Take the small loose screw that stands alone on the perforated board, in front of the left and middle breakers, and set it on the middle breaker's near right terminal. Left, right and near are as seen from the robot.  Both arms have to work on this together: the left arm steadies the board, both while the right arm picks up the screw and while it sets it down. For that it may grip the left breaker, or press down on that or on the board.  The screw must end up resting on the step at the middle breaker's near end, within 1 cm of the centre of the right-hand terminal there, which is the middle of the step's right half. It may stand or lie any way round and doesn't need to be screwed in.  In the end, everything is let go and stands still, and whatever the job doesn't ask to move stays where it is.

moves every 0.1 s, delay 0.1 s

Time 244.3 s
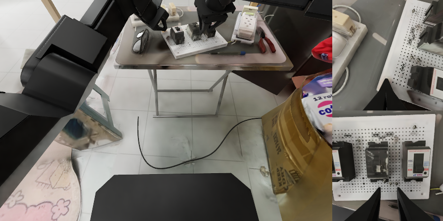C559 R532574373492597524595500531025e590512309 L499583390550578538561499421000e437556305

R504474484 L498488506
R504475484 L498488506
R503474484 L498490504
R501477486 L497490504
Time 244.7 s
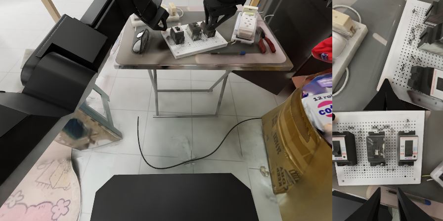C559 R535567368493597524595499531025e595508307 L499583391550578538561499421000e437555306

R500480489e507481493 L498490504
R498486493e504484495 L497489504
R500489497 L498490504
R500495497 L498490504
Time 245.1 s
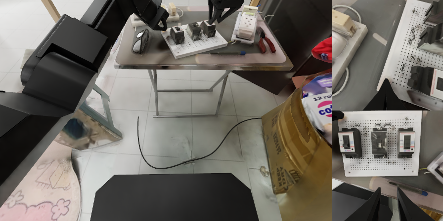C559 R535562365491597524595501531025e597503305 L499583391550578538561499421000e437555306

R499497496 L498489504
R500497496 L498489504
R500497496 L498490504
R500497497 L498490504
R499497497 L498490504
R499497497 L498486505
R499497497 L498482506
R499497497 L498476507
R499497497 L499473507
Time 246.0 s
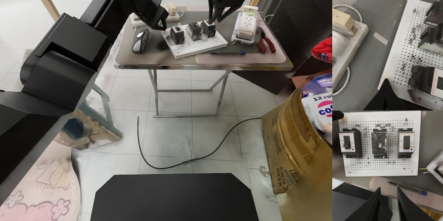C559 R535562365491597524595501532025e597503305 L498582391550578537561499421000e437555306

R500498497 L500476506
R501498498e499491499 L501479505
R501498500e499490499 L501480504
R501495500 L501478504
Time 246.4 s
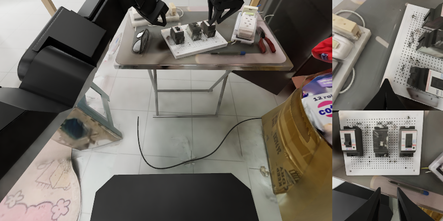C559 R535562364491597523595501532025e597502305 L498578391549579537561499421000e437553307

R499495501 L500478504503500498500
R499498500 L500478504503500498500
R499498500 L500477504503500499500
R499498500 L500477504503500499500
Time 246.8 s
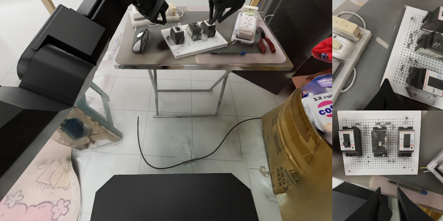C559 R535562364492597524595500532025e597501304 L498577391549579536561498421000e437552307

R499497500 L501479504503500498500
R499497500 L501482504503500498500
R499497500 L501484504503500498500
R499497500 L500484504503500499500
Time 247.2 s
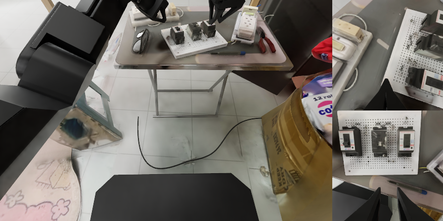C559 R535562364492597524595500532025e597501304 L498575391549579537561498421000e437551307

R499498500 L500485503
R499498500 L500485503503500499500
L501484504503500499500
L500485503
L500485504
L500485503503500499500
L500485503
L500485503503500499500
L500486504
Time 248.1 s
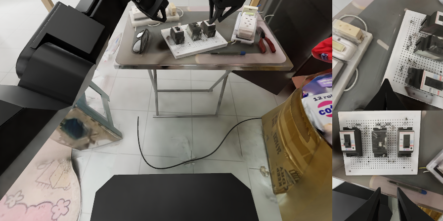C559 R535561364491597524595501532025e597500304 L498575391550579537561499421000e437551307

L500486503
L499488503
L499489503
L499490503
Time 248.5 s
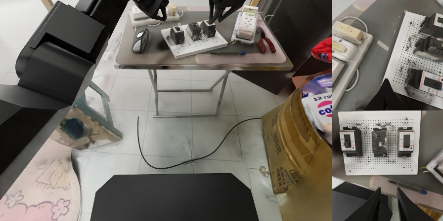C559 R535561364491597524595501532025e597500304 L498574392550578537561499421000e437551307

L499490503
L499490503
L499490503
L499490503
L499490503
L499490503
L499492502
L499495501
L499498500
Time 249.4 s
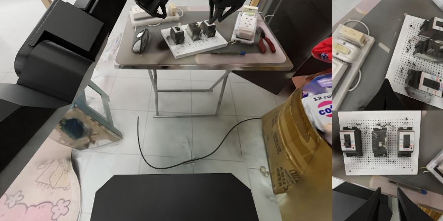C559 R535561364491597524595501532025e597500304 L498572392550578538561500421000e437550308

L499498500
L499498500
L499498500
hold
L499498501
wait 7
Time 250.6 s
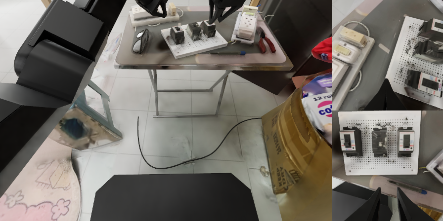C559 R535561364491597524595501532025e597500304 L499571392550577539561500421000e437550308

hold
hold
hold
hold
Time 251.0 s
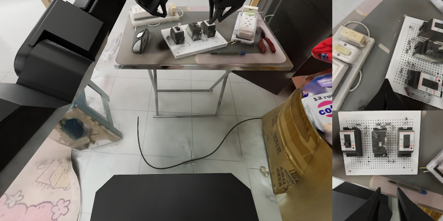C559 R535561364491597524595501532025e597500304 L499571392550577539561500421000e437550308

hold
hold
hold
hold
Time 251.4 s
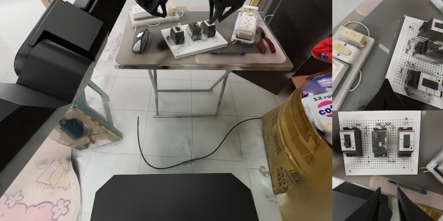C559 R535561364491597524595501532025e597500304 L499571392550577539561500421000e437550308

done
